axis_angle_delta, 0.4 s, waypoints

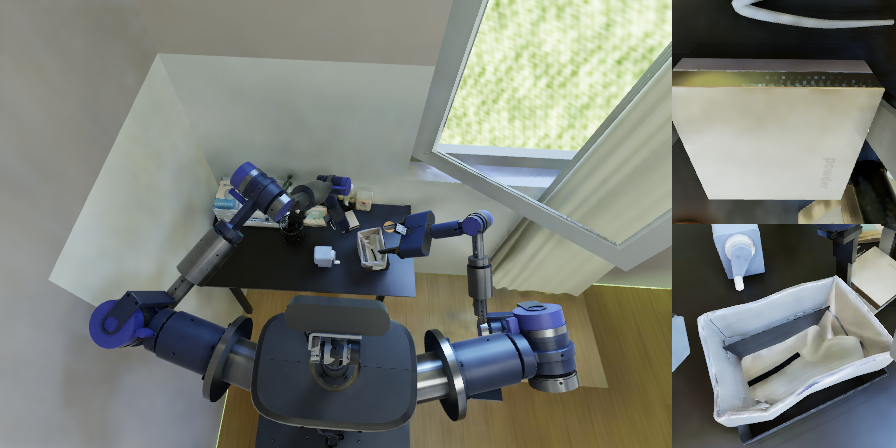R 437 -140 163, 15 74 -66, 98 -22 -1, 89. L 579 13 20, 11 -24 -96, 89 45 -1, 75. Camera -174 -6 1301, 50 3 -86, 7 -100 0

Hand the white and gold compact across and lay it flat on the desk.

right position: 0.1 -0.3 -0.2; rotation: 0.65 -0.14 0.74 9.5; gripper: 9.0
left rotation: 0.73 0.68 0.04 0.1; gripper: 6.7
